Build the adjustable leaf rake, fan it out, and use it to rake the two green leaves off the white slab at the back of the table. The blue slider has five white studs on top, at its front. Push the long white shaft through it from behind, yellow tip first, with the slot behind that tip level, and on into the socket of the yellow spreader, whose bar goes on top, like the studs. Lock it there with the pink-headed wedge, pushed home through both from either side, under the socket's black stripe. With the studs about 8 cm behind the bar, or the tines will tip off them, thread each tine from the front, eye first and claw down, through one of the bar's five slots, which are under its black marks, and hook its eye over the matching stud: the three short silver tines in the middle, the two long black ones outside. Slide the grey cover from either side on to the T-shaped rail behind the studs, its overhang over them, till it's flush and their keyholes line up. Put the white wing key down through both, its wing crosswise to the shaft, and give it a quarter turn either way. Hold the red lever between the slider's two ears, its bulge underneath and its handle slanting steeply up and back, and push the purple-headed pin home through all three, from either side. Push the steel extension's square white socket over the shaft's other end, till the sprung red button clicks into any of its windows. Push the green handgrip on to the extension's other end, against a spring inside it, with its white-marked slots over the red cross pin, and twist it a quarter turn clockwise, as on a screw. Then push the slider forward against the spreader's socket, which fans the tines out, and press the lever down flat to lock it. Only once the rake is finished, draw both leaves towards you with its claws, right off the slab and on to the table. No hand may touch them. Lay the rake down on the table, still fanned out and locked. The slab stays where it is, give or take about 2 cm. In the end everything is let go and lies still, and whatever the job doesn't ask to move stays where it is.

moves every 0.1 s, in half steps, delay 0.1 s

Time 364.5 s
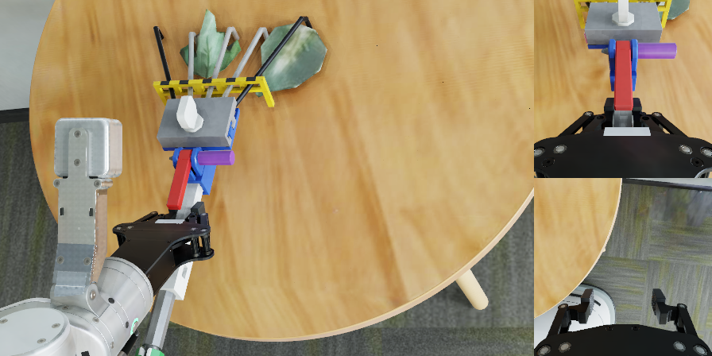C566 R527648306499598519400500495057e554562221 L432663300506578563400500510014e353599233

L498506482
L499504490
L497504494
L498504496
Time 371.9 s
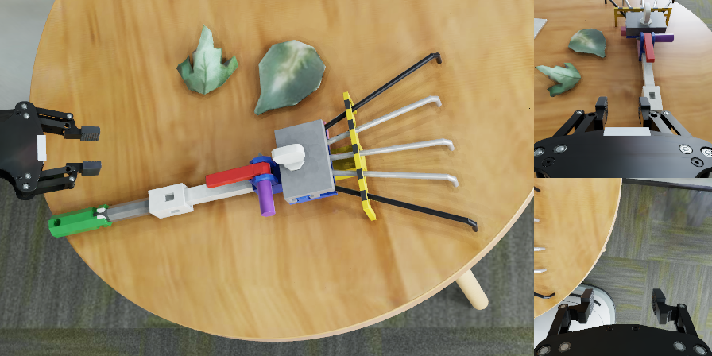C566 R527648306499598519400500495057e554562221 L409656316581557510488499599029e344582239

L485490508
L485490510
L485490510
L491490507
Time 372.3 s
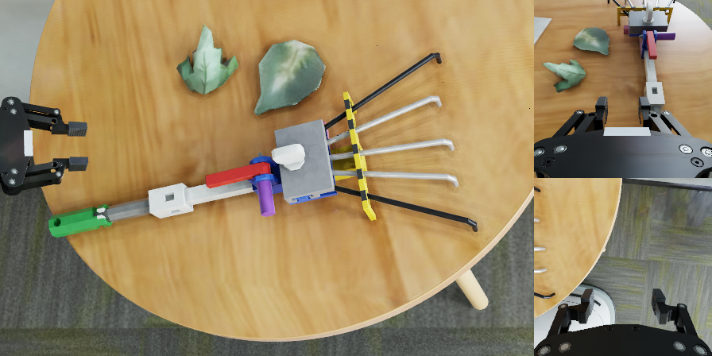C566 R527648306499598519400500495057e554562221 L406655317581557511487499599029e344581239

L498492504
L500494502
L500496502
L500496502
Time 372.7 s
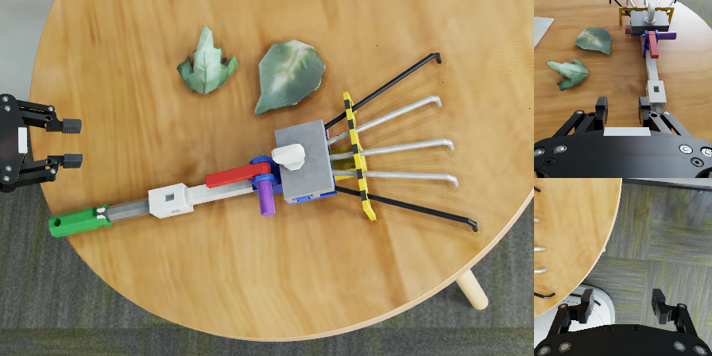C566 R527648306499598519400500495057e554562221 L405655317581557511487499599029e344581239

L500496502
L500496502
L500496502
hold
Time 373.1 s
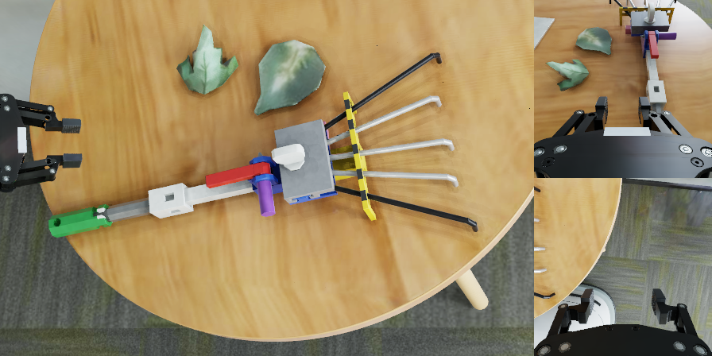C566 R527648306499598519400500495057e554562221 L405655317581557511487499599029e344581239

L502496502
L502496502
hold
hold
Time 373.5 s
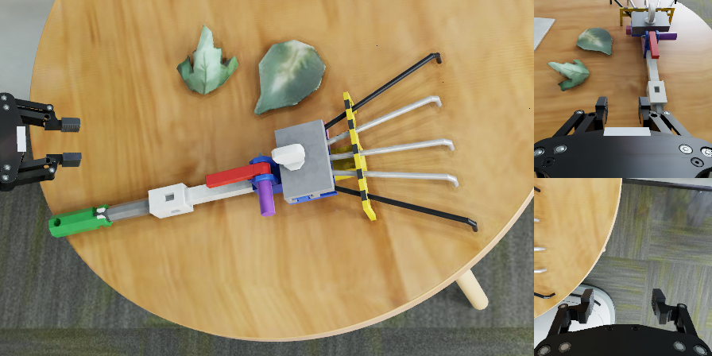C566 R527648306499598519400500495057e554562221 L405654317581557511487499599029e344581239

hold
hold
hold
hold
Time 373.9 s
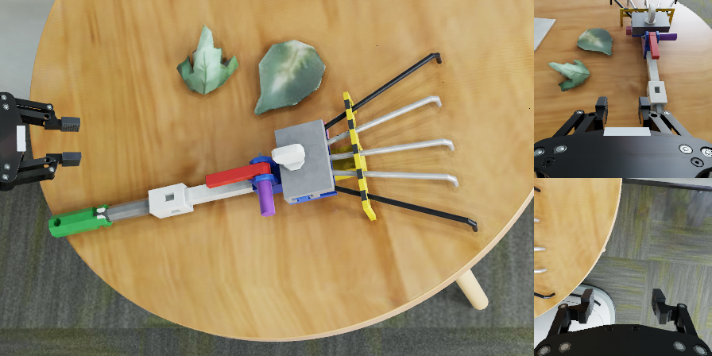C566 R527648306499598519400500495057e554562221 L405654317581557511487499599029e344581239

done
